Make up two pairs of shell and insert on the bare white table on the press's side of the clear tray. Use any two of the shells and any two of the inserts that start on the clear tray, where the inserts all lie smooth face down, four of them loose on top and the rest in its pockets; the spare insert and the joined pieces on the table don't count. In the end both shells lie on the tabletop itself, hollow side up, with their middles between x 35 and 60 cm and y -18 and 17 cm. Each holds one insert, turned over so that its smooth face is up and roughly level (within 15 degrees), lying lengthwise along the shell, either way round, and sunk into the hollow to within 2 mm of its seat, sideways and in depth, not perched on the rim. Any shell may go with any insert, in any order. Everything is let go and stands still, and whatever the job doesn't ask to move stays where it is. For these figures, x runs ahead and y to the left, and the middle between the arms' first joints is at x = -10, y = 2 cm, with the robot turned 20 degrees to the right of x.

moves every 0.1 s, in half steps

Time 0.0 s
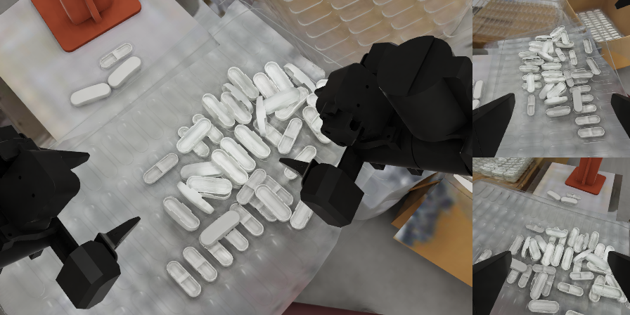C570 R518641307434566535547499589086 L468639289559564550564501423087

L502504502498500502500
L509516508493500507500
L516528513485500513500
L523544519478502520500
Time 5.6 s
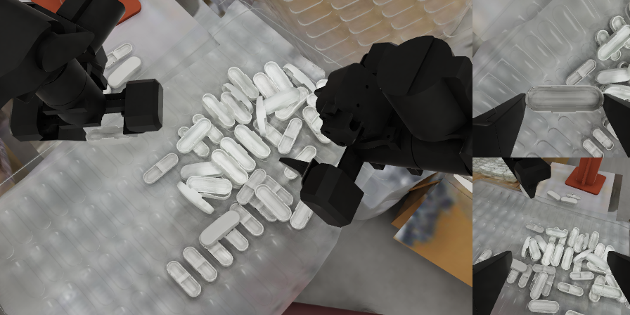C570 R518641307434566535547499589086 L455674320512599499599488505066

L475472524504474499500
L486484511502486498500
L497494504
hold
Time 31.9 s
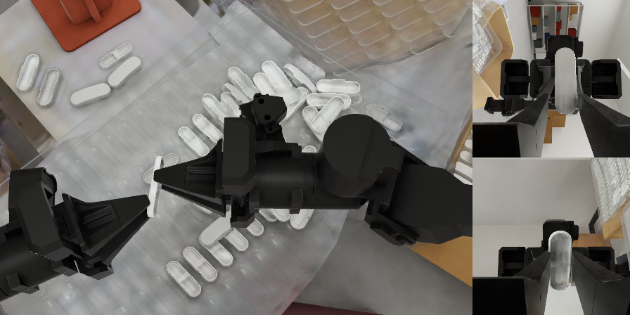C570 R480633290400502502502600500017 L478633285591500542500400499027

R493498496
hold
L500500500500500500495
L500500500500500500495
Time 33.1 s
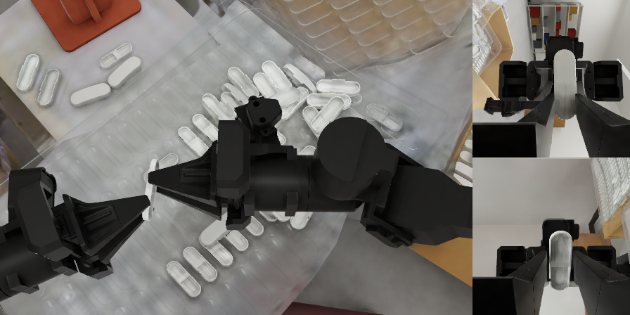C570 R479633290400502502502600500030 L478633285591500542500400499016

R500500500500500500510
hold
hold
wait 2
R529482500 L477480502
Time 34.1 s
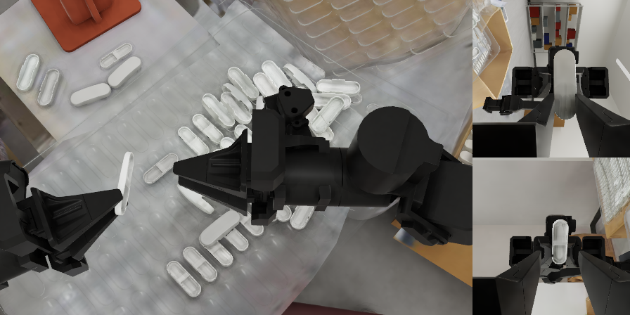C570 R486628290400501503501600500033 L472628285591500542500400499016

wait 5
L501500504500500502500
L501506516503496507500
L500516531504492513500
L499524549506488522500
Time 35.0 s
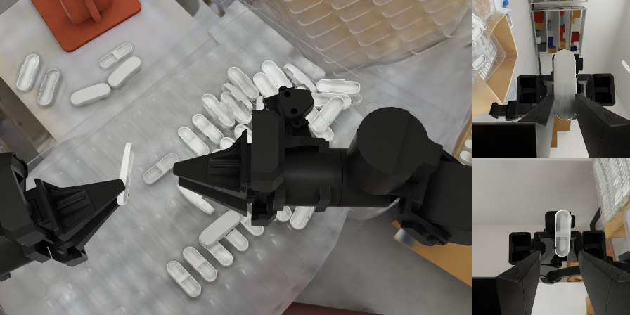C570 R486628290400501503501600500033 L472630289589504545506400497016

L496532562509484528500
L492540572509482534500
L486550581508482540500
L480560592507484546500
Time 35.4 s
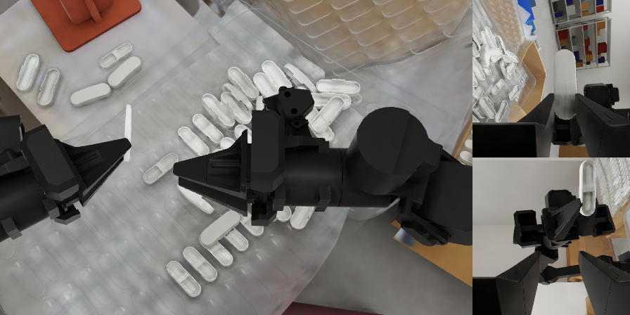C570 R486628290400501503501600500033 L470639304580523556531405494016

L471568594508486551500
L461574596507486556500
L453582595502490560500
L441588590498494561500
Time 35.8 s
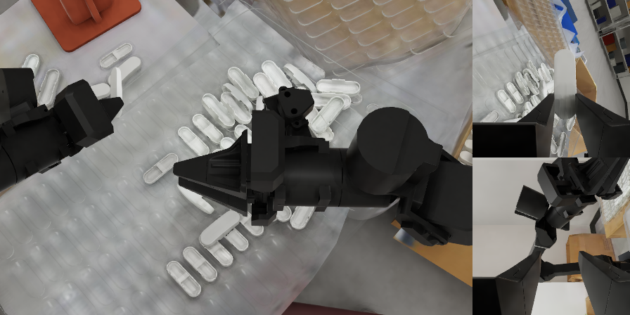C570 R486628290400501503501600500033 L462654323561549562566425494016

L434590585496498560500
L425592579494502560500
L419592570490506559500
L417592557485510556500
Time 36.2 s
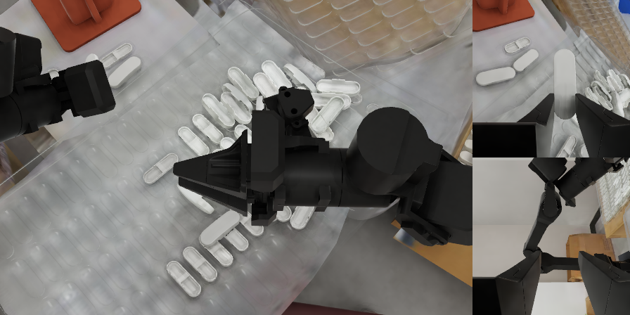C570 R486628290400501503502600500033 L447672337538573557590457495016

L415588546482512551500
L415584536480514547500
L417578526479514543500
L425568520479516537500
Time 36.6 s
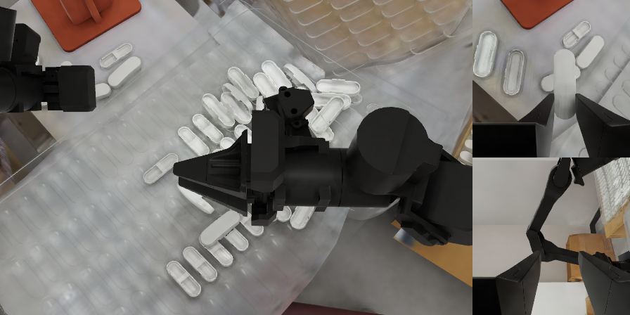C570 R486628290400501503502600500033 L433687344520587545598483490016

L434560513480516531500
L444552507481514523500
L453542503484512517500
L465530501487510514500
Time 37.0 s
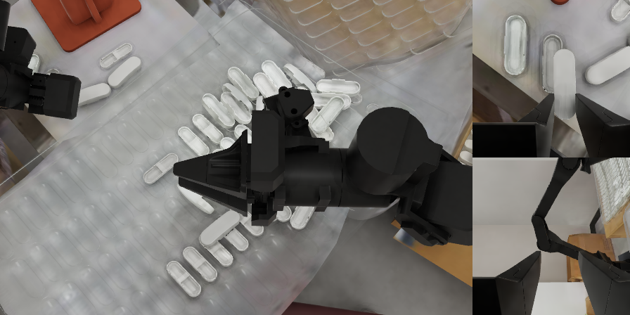C570 R486628290400502503502600500033 L420698345507595531598498481016

L480518500492506509500
L494508499
hold
hold
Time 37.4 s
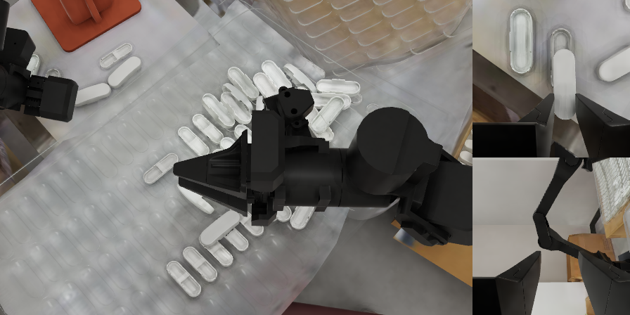C570 R486628290400502503502600500033 L418700345506596529598501479016

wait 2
L501504506
L500506512
L503510517
L502512519
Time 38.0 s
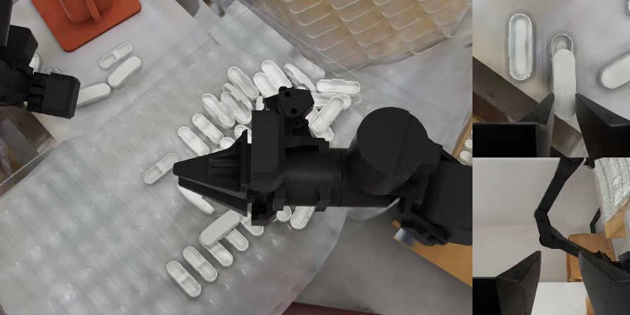C570 R486628290400501503501600500033 L419701347506596528598501479016

L503512517
L502510513
L500508508
L501506506
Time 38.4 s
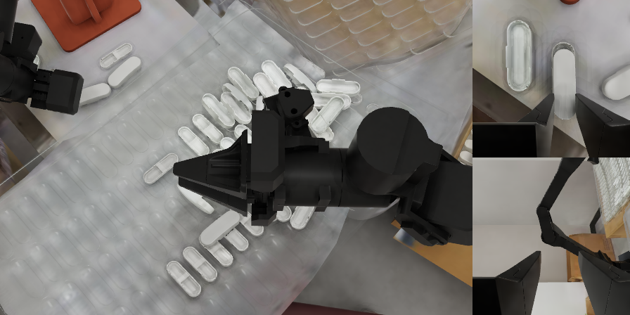C570 R486628290400501503501600500033 L419703349506596528598501479016

L501506506
L503504507
L500502508
L502500509
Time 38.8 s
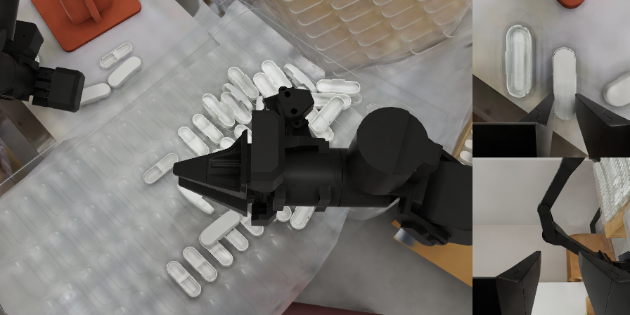C570 R486628290400501503501600500033 L419704351506596529598501479016

L501500506
L501500506
L501502504500500500518
L502500502500500500518
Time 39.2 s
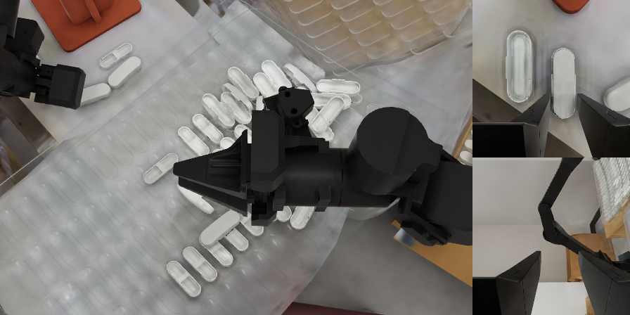C570 R486628290400501503501600500033 L419704352506596529598501479030

L498500500500500500511
hold
hold
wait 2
L498470487
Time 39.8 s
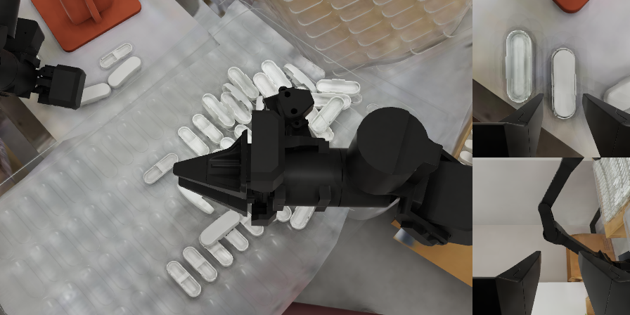C570 R486628290400501503501600500033 L419704352505596528598501479034

L495436475
L498452481
L501482494
hold
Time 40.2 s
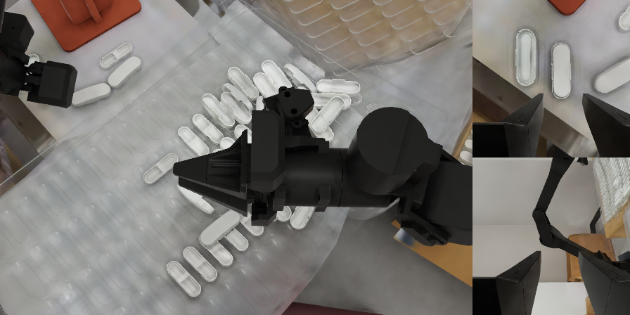C570 R486628290400502503502600500033 L419696349506596529598501479034

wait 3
R500502502
R495512507497502495500
R491522516494506489500
R487536526492508480500
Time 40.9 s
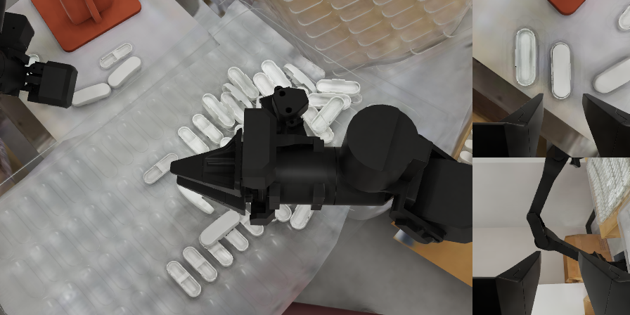C570 R485631292400507505507600498033 L419696349506596529598501479034

R485546534489510475500
R486556538487512471500
R488568542486514467500
R493574546485514464500
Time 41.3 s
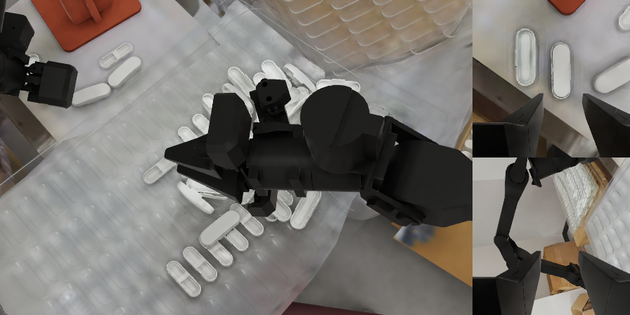C570 R483643299405528511527595488033 L419696349506596529598501479034

R501582549481516460500
R507586548480518455500
R515590546481518453500
R526590546479520453500
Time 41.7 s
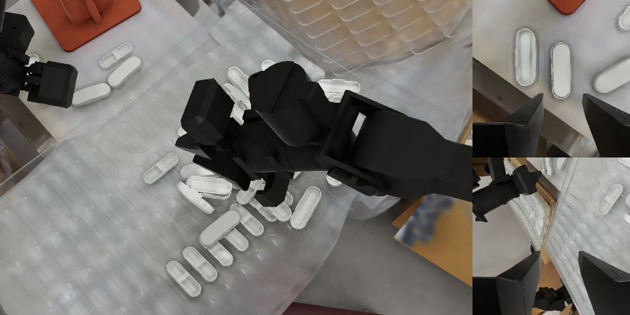C570 R484659307418554516549583473033 L419696349506596529598501479034

R537588542479520451500
R546584538479520449500
R553580531479518449500
R558572526479518451500
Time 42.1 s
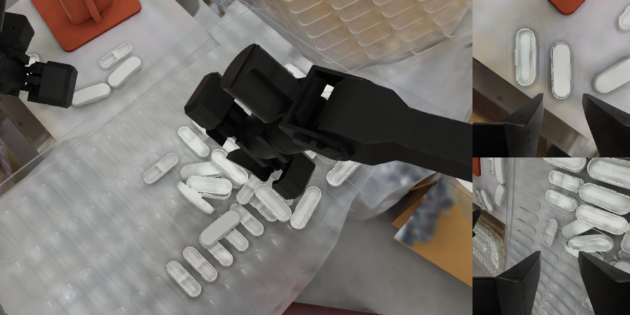C570 R494675314444581515569556455033 L419696349506596529598501479034

R563564521481516453500
R566554515481516453500
R567546511481514453500
R566536507482514458500
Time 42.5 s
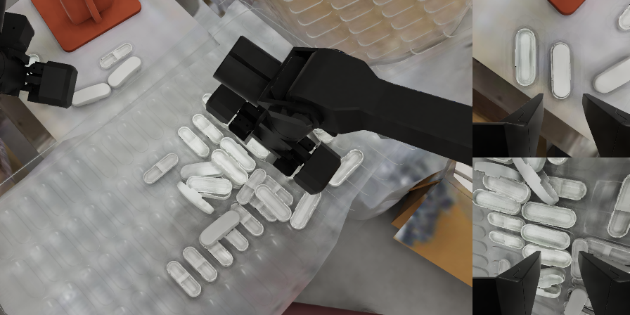C570 R508687317478597506577521440033 L419696349506596529598501479034

R564530505483512460500
R558520503485510464500
R553516502486508469500
R543508498489506473500
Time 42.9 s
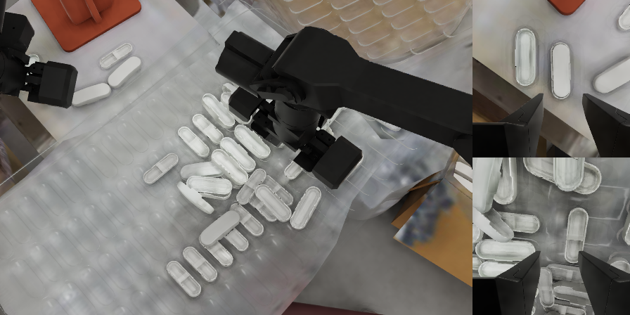C570 R520691318502600496575496434033 L419696349506596529598501479034

R535506499492506478500
R525502499493504484500
R514502501496502491500
R506500501
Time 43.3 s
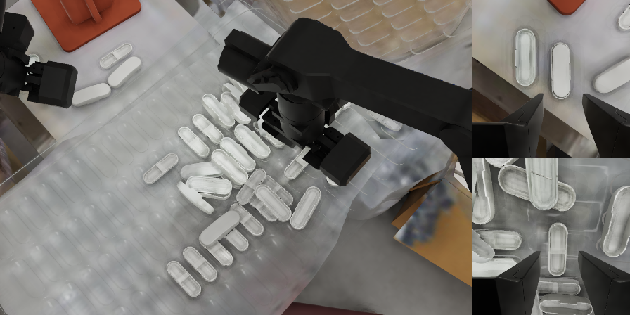C570 R524691317512599492573486433033 L419696349506596529598501479034

hold
hold
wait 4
R500506500497502504495
R500512500495502507495
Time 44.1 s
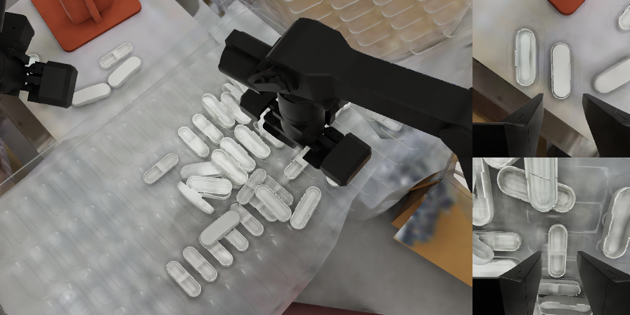C570 R524692318511599492572486433031 L419696349506596529598501479034

R502518500493502507495
R502520500495502505500
R502520498
R502520498
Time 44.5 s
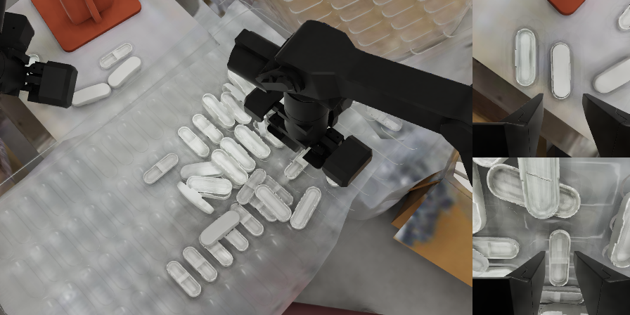C570 R525695318508599488572486432025 L419696349506596529598501479034

R502518498
R502516498
R500508498
hold
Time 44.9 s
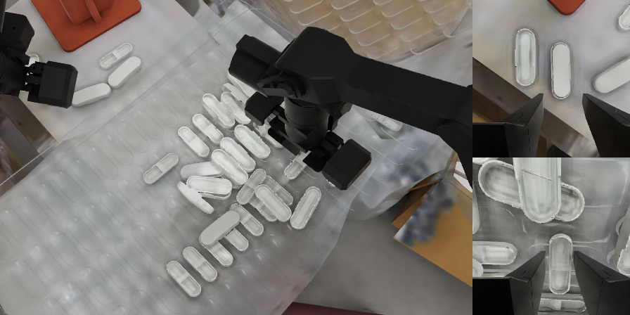C570 R525698318507599488572487432025 L419696349506596529598501479034

R500502498498500500495
R500500500500500500495
R500500500500500500495
R500500500500498500495
